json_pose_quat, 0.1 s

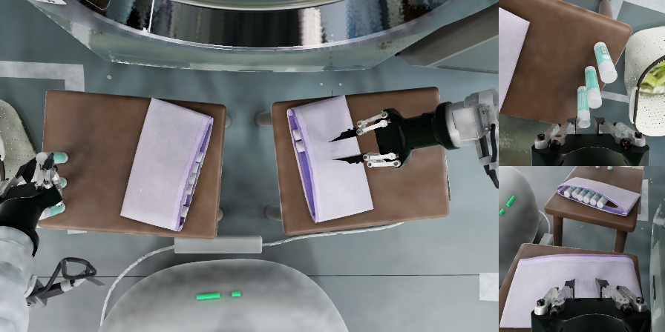R 459 -197 288, -17 68 -71, 97 25 0, 30. L 444 284 320, 53 13 -84, -24 97 0, 24. Camera 452 -2 956, -3 -6 -100, 0 -100 6
{"right": {"position": [0.459, -0.197, 0.288], "rotation": [0.300, -0.566, -0.731, -0.234], "gripper": 0.030}, "left": {"position": [0.444, 0.284, 0.320], "rotation": [0.284, -0.115, 0.951, 0.036], "gripper": 0.024}}

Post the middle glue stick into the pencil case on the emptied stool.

{"right": {"rotation": [0.300, -0.567, -0.731, -0.234]}, "left": {"position": [0.443, 0.282, 0.319], "rotation": [0.284, -0.114, 0.951, 0.036], "gripper": 0.000}}
